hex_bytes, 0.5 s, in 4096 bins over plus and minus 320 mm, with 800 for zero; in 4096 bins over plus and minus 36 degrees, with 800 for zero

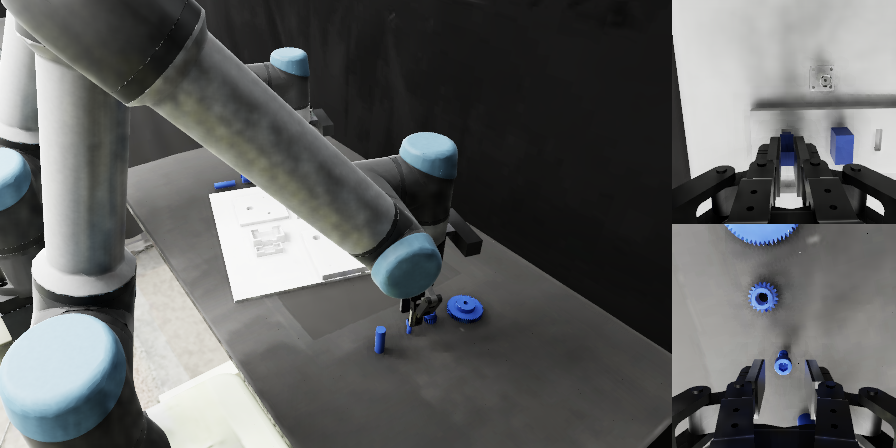R 125 604 616, 0 100 0, 31 0 -95, 27. L -91 615 1043, 0 100 0, 30 0 -95, 9. Camera 660, 0 57 82, 100 0 0

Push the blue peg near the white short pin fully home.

800800800800800800AFE80580281C800800800FFB
